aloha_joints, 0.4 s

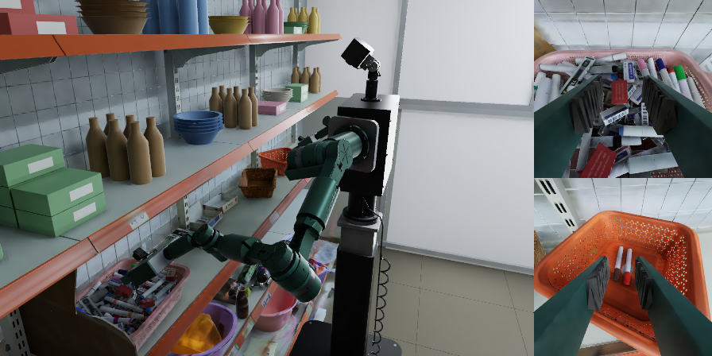R joints 104 -68 -27 -102 -148 -85 147, 458 -749 133, 81 -10 -58, -12 -99 -1, 28. L joints 109 30 -83 -104 -3 35 -68, 486 651 138, 81 3 -59, 3 -100 0, 40. Camera -225 1396 779, 35 -87 -34, -93 -37 0
[1.905, 0.521, -1.445, -1.819, -0.052, 0.610, -1.181, 0.50, 1.821, -1.190, -0.471, -1.784, -2.581, -1.478, 2.560, 0.35]

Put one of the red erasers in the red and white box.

[1.855, 0.548, -1.408, -1.773, -0.040, 0.603, -1.174, 0.50, 1.821, -1.190, -0.471, -1.784, -2.581, -1.478, 2.560, 0.35]
